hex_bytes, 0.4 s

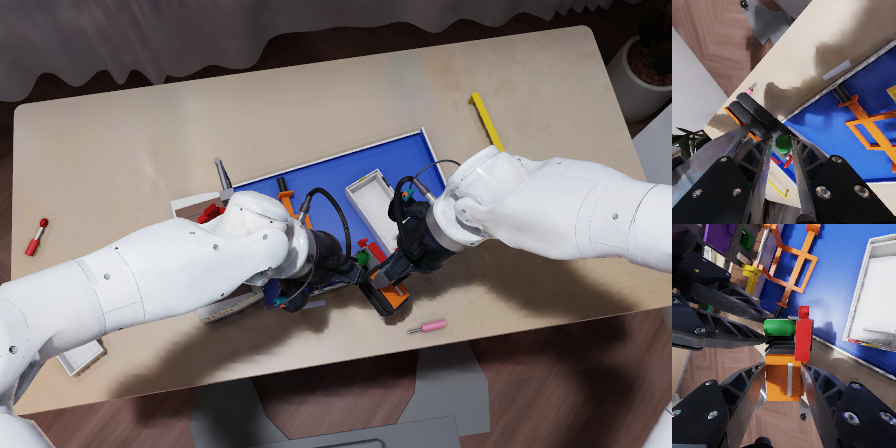R 83 867 201, -49 84 -23, 61 52 60, 41. L 21 864 220, 50 86 8, -79 42 44, 19. Camera 999, 0 95 32, 100 0 0

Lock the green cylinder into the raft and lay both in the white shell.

800800800800800800FFF8057FD80487E7FC74EFFF
